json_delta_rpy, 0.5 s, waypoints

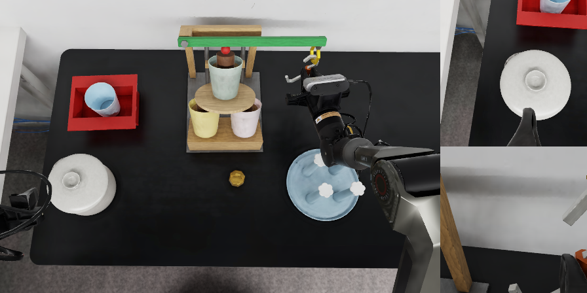R 542 -225 134, 96 14 -26, 14 -99 -4, 14. L 228 314 327, 55 4 -83, 8 -100 0, 57. Camera 149 -6 859, 28 -1 -96, -2 -100 0

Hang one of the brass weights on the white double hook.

{"right": {"position": {"x": 0.1, "y": -1.0, "z": -0.1}, "rotation": {"roll": 0.0, "pitch": -0.2, "yaw": 0.4}, "grip": 0.30}, "left": {"position": {"x": 0.0, "y": -0.1, "z": 0.0}, "grip": 0.58}}
